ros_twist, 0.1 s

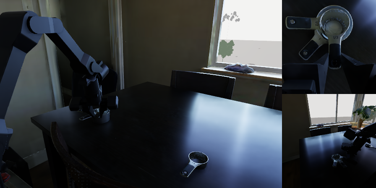R 419 193 60, 27 23 -94, 69 -72 2, 21. Camera -13 -424 405, 72 62 -32, 65 -76 0

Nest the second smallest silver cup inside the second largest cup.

twist: {linear: {x: -0.003, y: 0.004, z: -0.015}, angular: {x: 0.00, y: 0.00, z: 0.00}}
gripper: {position: 0.010}
